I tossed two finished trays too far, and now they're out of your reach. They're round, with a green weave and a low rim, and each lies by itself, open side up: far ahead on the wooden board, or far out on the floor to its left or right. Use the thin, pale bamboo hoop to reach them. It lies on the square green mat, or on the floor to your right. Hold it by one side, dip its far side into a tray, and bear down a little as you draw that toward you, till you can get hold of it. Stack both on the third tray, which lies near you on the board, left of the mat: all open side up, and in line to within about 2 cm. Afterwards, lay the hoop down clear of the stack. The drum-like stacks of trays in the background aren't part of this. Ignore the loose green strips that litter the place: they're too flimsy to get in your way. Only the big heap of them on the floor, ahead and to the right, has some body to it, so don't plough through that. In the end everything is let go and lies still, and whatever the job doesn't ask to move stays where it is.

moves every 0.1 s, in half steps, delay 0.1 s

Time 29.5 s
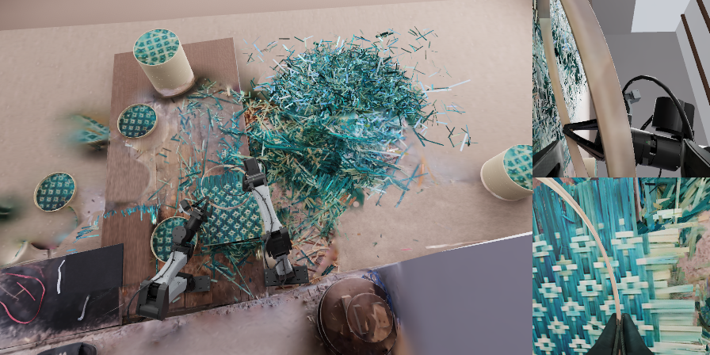C570 R467821358477594523597523502003 L424802337551491586495400492071

L502504498
hold
hold
hold
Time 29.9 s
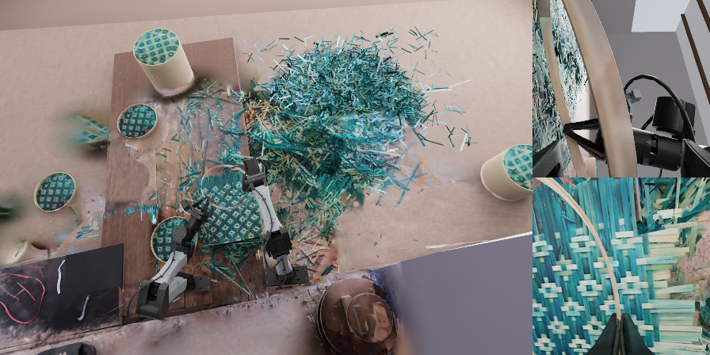C570 R467821358477594523597523502003 L425802337551491586495400492071

hold
L496502492
L495502484502500500500
L493502478
L491506474
L493508480
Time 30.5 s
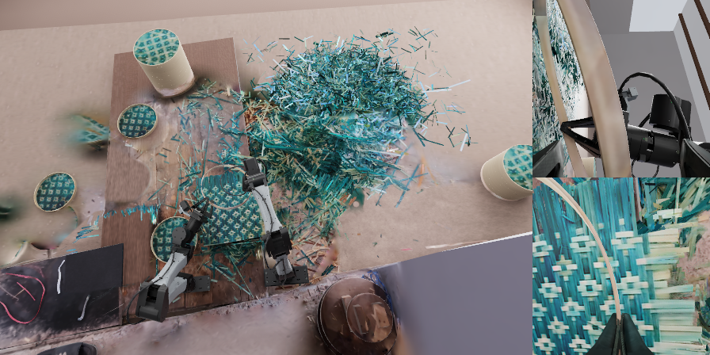C570 R467821358477594523597523502003 L424801335551489585495401491071

L495512488
L496518496
L496522498
L496520498
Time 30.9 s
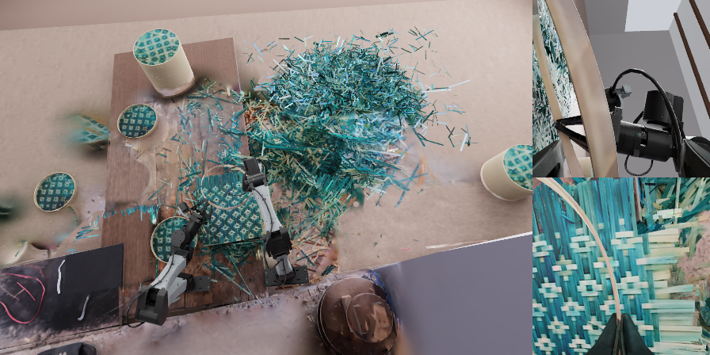C570 R467821358477594523597523502003 L424799334551487585494401488071

L496520498
L496518498
L498512498
L498506498
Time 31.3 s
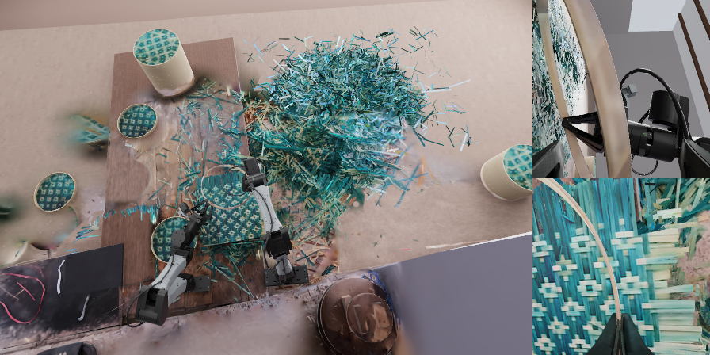C570 R467821358477594523597523502003 L424802334551490585495401491071

hold
hold
hold
hold
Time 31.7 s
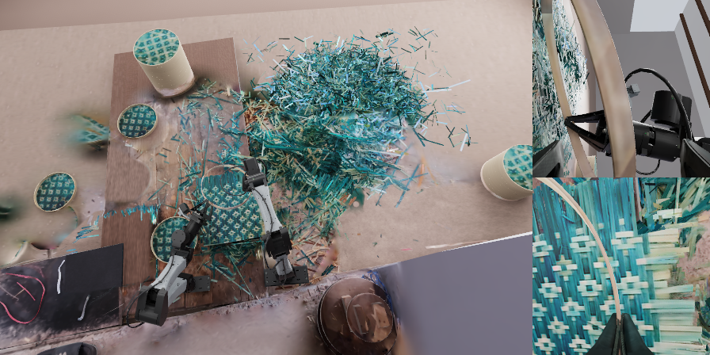C570 R467821358477594523597523502003 L424802333551490586495400491071

hold
L500498500502500498460
L502498500502500498460
L502498500502500498460
L502496500502500498469
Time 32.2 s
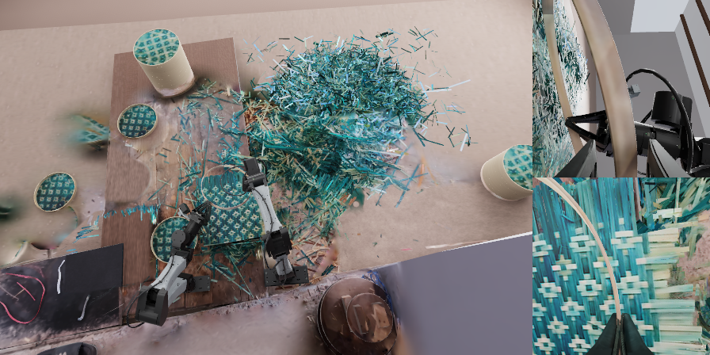C570 R467821358477595523597523502003 L424802333551490586495400492027

L500496500502500498478
L500498502500500498487
L500498502500500498487
L502500500500500500487
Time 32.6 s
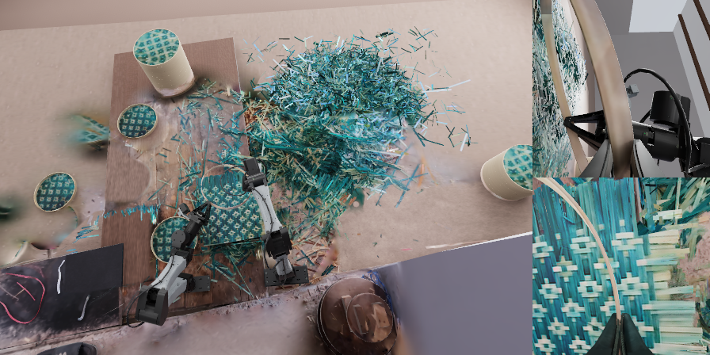C570 R467821358477594524597523502003 L424802333551489586494401491013

hold
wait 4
L500500500500500500516
L500500500500500500516
L500500500500500500513
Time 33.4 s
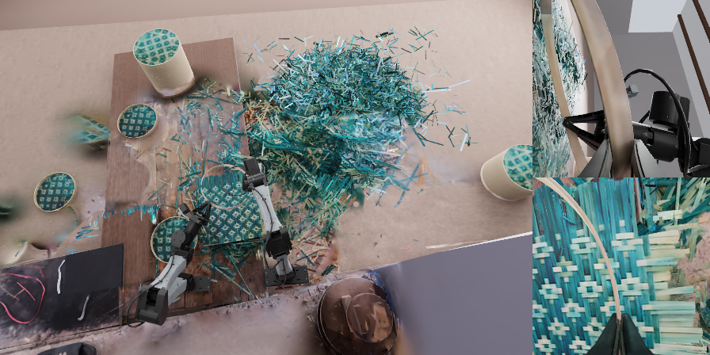C570 R467821358477594523597523502003 L424802333551489586494401491021

hold
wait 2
L504500504
L508498508
L509498511
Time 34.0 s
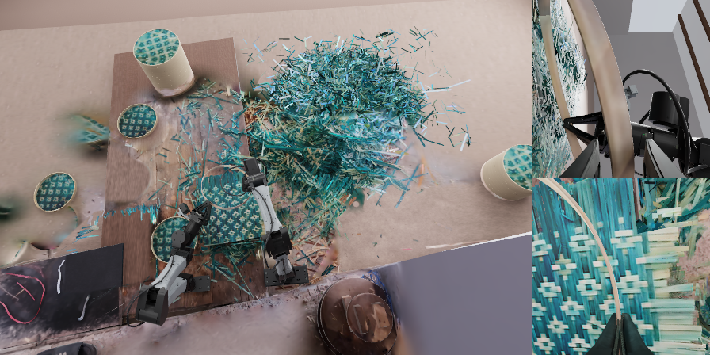C570 R467821357477595523597523502003 L424802334550489586494401491028

L511492511
L510484509
L508482506
L506482504
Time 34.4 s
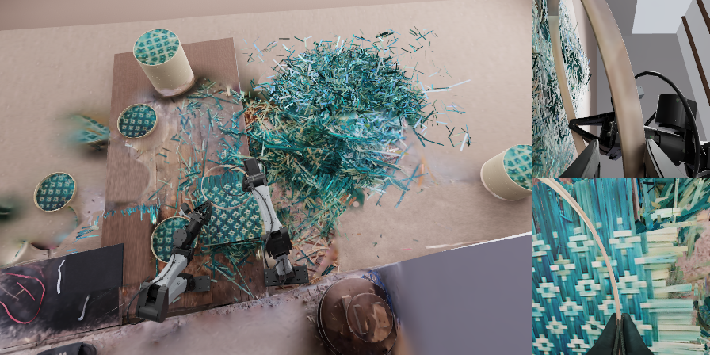C570 R467821358477595523597523502003 L424804334550491586494400493028

L506482504
L506482504
L506482504
L504484504
L502488502
L502494500
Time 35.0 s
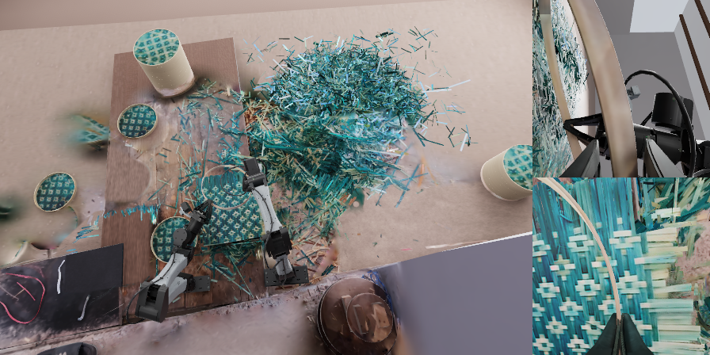C570 R467821358477595523597523502003 L425802335551489586494401491028

hold
hold
hold
hold
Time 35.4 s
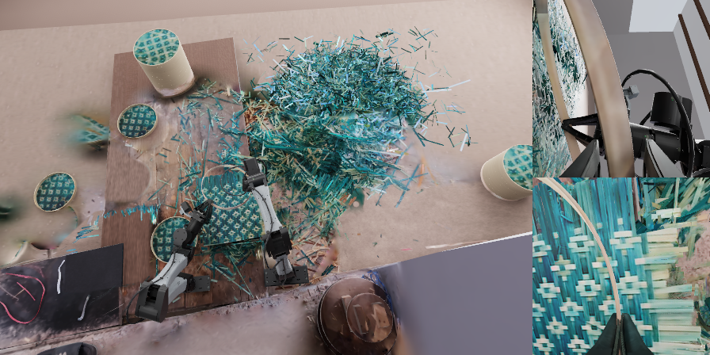C570 R467821358477595523597523502003 L425802335551489586494401491028

L500498500500500500472
L500500500500500500472
L500500500500500500487
R502502494 L500502500500500502487
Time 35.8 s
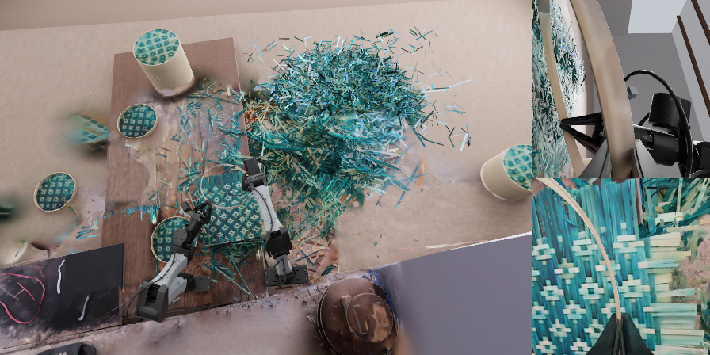C570 R467821359476594524597524502003 L425801335550489586494401491013

R504502492 L500504500500500502488
R504502492
R504502494
R502502494
R502502494
R504502494
R504502496 L500504500
R502502496
R502502494
R502502496 L500504500
R502502496
R502500496
R500500496
R500500496
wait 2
R511476491500500500540
R519452483502500500540
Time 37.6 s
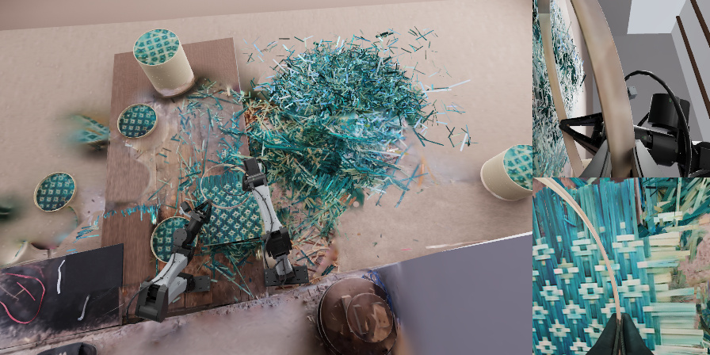C570 R467821358477595523597523502009 L425801335550488586494401490013

R541416480510498501534
R559384487524496501509 L500498498496502494490
R591370477534496498505 L487490521494496494490
R608372466538492494500 L476482545492488494490
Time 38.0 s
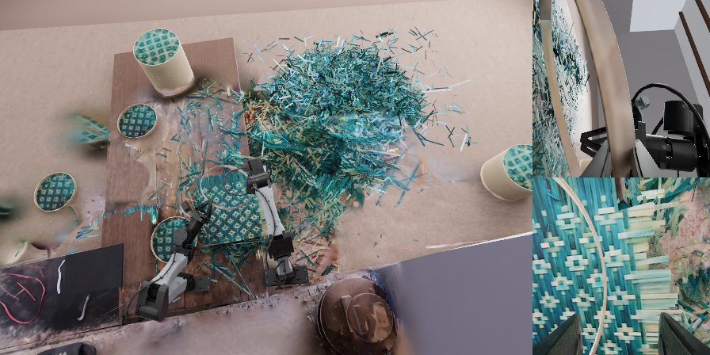C570 R475813351480596520598520501049 L425802335551490586498401489013

R619388450541490488500 L458470576490480493490
R621408440539488482500 L445460595490474493490
R614430432537486478500 L424460616486466495490
R606438434535486474500 L409464627482460495490
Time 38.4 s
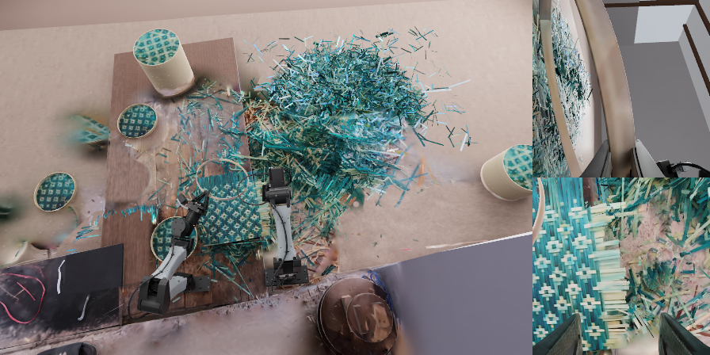C570 R494795340483593534599516504050 L420798347544493590499400492013

R583450446533486474500 L391468634480456495490
R566458459529488476500 L381474634478454497490
R539474488523488483500 L367482627476454497490
R521486511517492489500 L361488619476454497490
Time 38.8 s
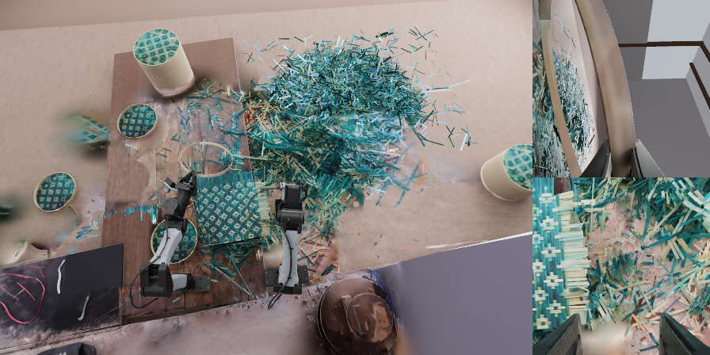C570 R508788326492590544599505509050 L404792368524499597500400499013

R511492527514494493500 L352496608476452497490
R506492530514496497500 L346502600476452497490
R506490532514498497500 L343510594476454497490
R506488532514500497500 L339516590476456499490
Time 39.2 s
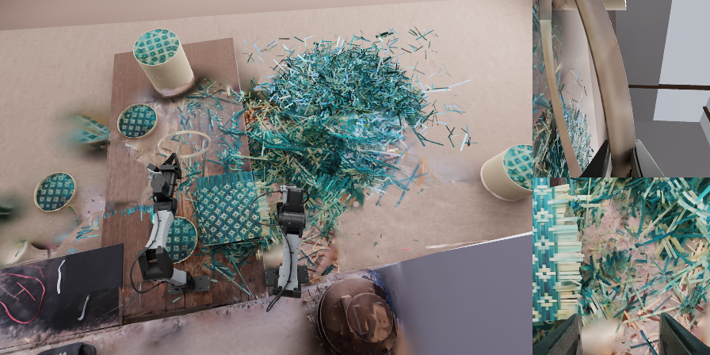C570 R509788325493590544599502512050 L378788389499509600499400509013

R504488532514500499500 L339526588480460497490
R504490528514500499500 L341536586480462497490
R505492524510500499500 L345550584484466497490
R503492516508500500500 L349558582486470497490
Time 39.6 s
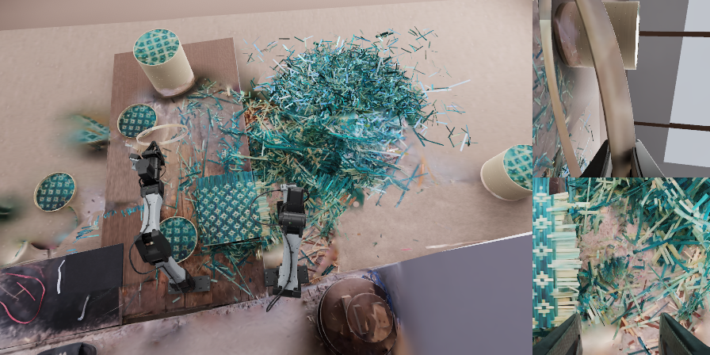C570 R510788327493588547599501513050 L356790402483515597497401515013

R501492510 L354568572488472497490
R500496504 L356574564490474495490
R498498502 L369574549492478496490
L384570540494480496490
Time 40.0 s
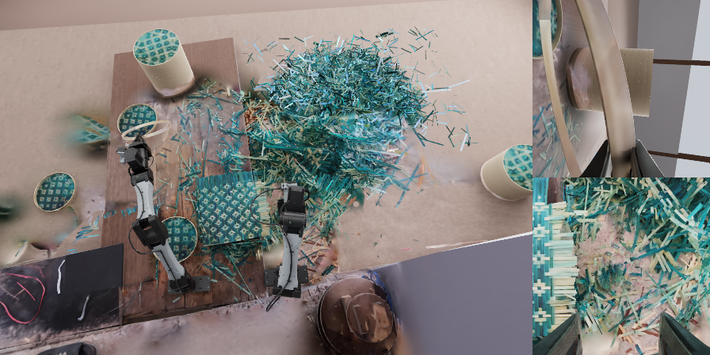C570 R510787329494587549599500512050 L333800415470519594495402519013

R496500498 L405564525494482496490
R496500498 L419554518496484496490
L450538507496488496490
L472522502498492498490
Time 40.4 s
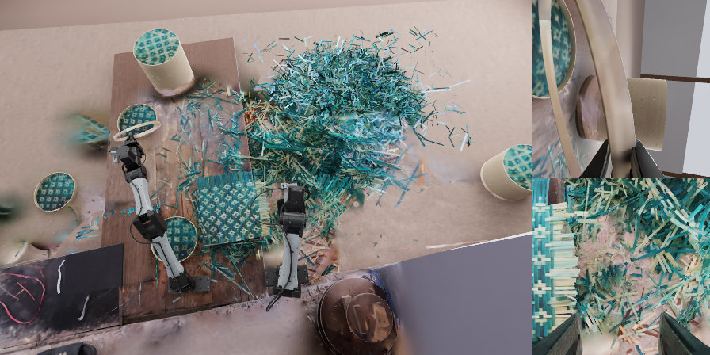C570 R510787329494587550599500513050 L318809420464521591493402520013

L486512497498494498490
L490502499
L492502500
L492500500
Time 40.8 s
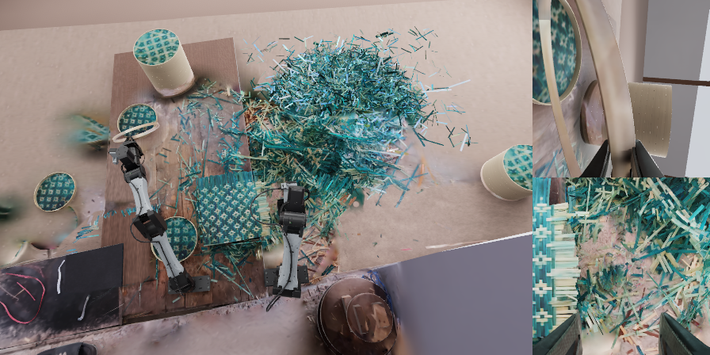C570 R510787329493587550599501513050 L316811420463523590492403521013

L492502500
L494504500
L496508500
L498506500
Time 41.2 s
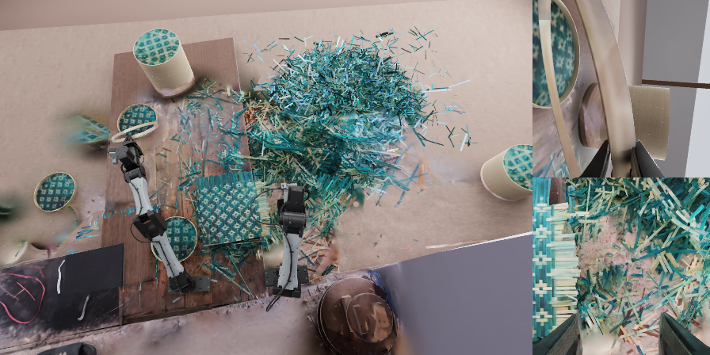C570 R510787329493587550599501513050 L315811420461522590492402521013

L500504500
hold
hold
hold
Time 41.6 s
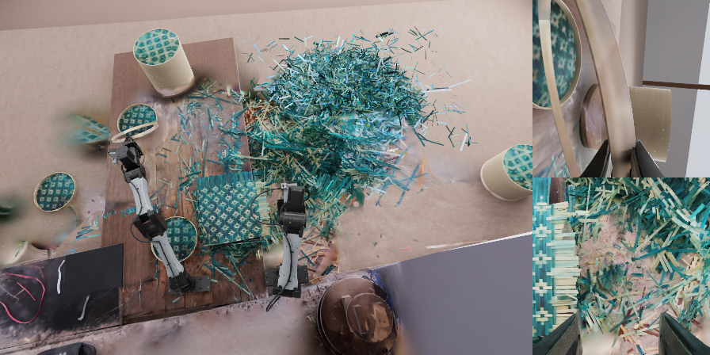C570 R510787329493587549599501513050 L315811420461522589492403521013

L487526511508500502490
L475552523514498505490
L477574523510498503490
L481582517502498500490
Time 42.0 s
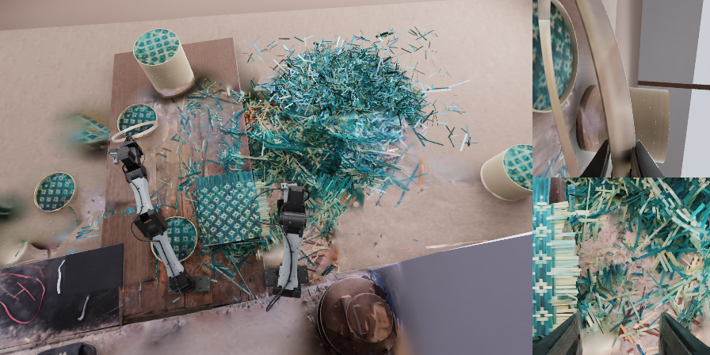C570 R510787329493587549599501513050 L314819422461519590492402518013

L488552503498500498490
L494532498494500498490
L499530490484500495490
L501530484478500493490
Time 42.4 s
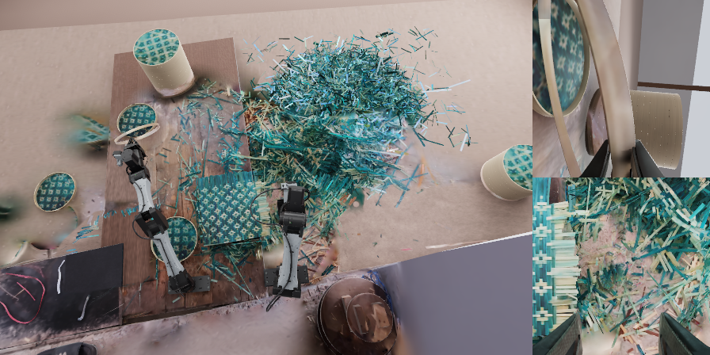C570 R510787329493587549599501513050 L313823423461518590492402517013

L505522472471500488490
L510514462465500486490
L517506449457500484490
L521506439453500481490
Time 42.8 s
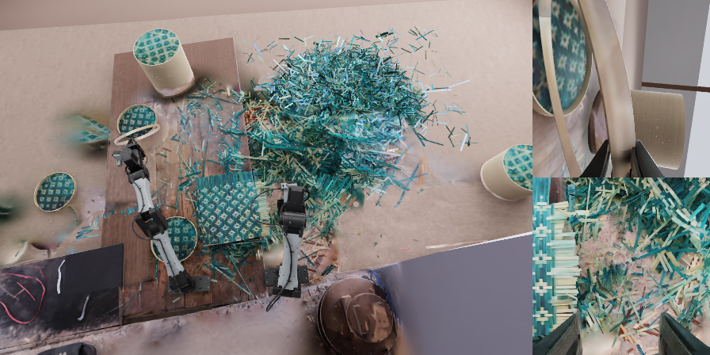C570 R510787329493587549599501513050 L314821421461524589490403522013

L524510431451500479490
L526514425449500479490
L528516421451500481490
L531516416451500481490
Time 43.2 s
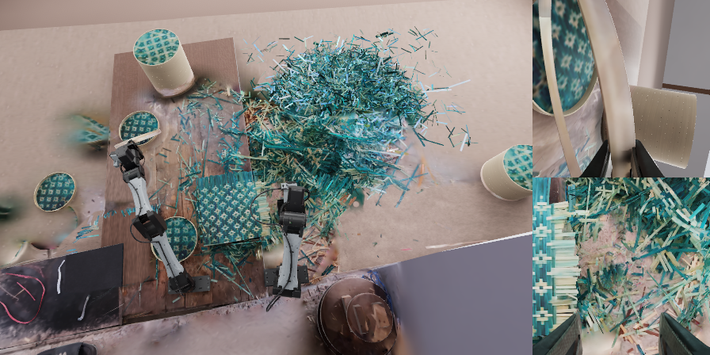C570 R510787329493587549599501513050 L316817416463537585484407533013

L533516412451500481490
L533518410451500481490
L533522408453502481490
L535522406453502481490
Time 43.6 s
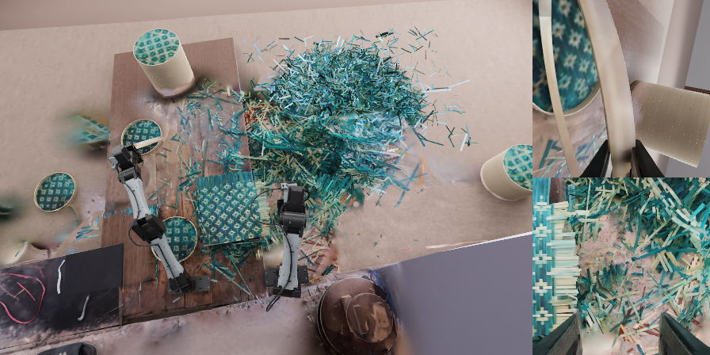C570 R510787329493587549599501513050 L320812407465551579479414546013

L535522402453502481490
L537524400453502481490
L542524398455502484490
L542524394455502484490
